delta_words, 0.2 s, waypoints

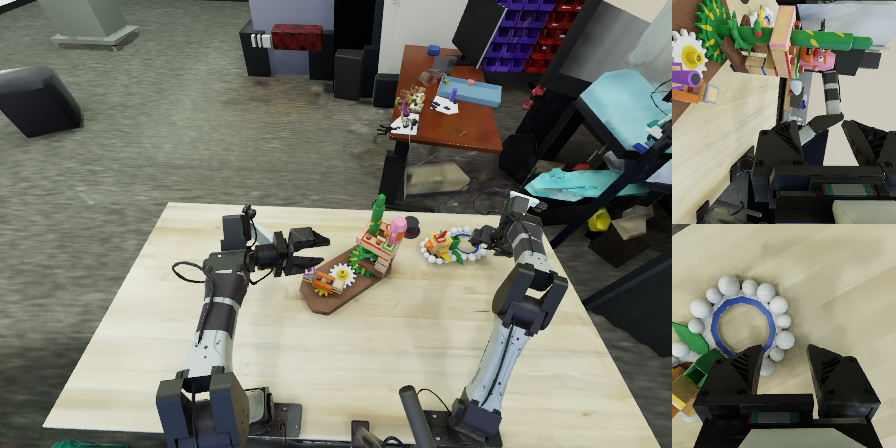R 552 822 560, 18 92 34, 88 0 -48, 57. L -27 581 389, 91 25 32, 24 -97 8, 57. Camera 865, 2 78 63, 100 -2 0

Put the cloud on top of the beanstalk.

R right 3 down 12 away 5 tipaway 0 close 1 L right 0 tipaway 0 open 1
